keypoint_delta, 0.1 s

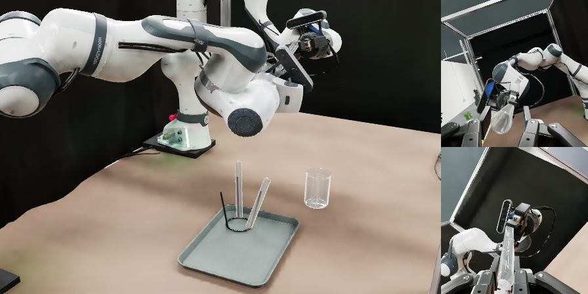R 155 278 1231, 31 -12 94, 60 80 -10, 21. L 200 253 1333, -50 -12 -86, -84 32 45, 46. Camera 767, 0 38 92, 100 0 0

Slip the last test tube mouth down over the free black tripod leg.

R499501500511516497486484501 L502501504505496497498500502
